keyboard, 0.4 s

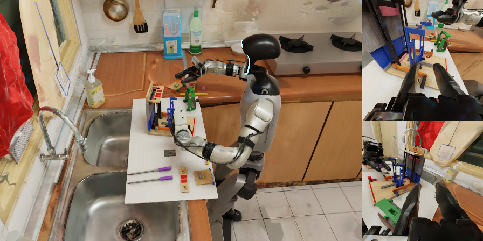R -2 779 1241, -80 6 -60, -60 -18 78, 28. L -12 838 991, -14 26 96, 99 -6 16, 28. Camera 919, 0 64 77, 100 0 0

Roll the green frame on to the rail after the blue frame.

L> d19 f5 w14 k1 e1 x1
